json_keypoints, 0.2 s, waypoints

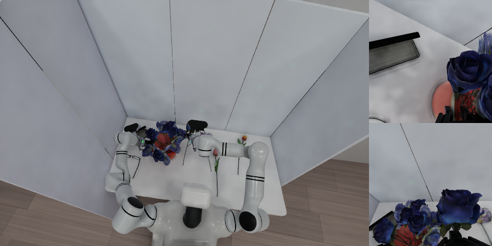R 458 17 349, 60 20 -77, 4 -97 -22, 2. L 473 270 157, 34 -31 -89, 16 -91 38, 21. Camera -92 32 1361, 53 2 -85, 5 -100 1
{"right": {"points": [386.0, -6.6, 441.7, 457.5, 28.1, 351.2, 458.4, 6.9, 346.3]}, "left": {"points": [432.1, 307.4, 263.5, 476.6, 251.5, 164.9, 470.1, 288.9, 149.3]}}

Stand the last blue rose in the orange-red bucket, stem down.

{"right": {"points": [398.0, 46.1, 463.4, 476.5, 85.6, 381.0, 479.3, 66.3, 376.9]}, "left": {"points": [432.1, 307.5, 263.5, 475.0, 261.1, 160.9, 471.8, 279.3, 153.3]}}
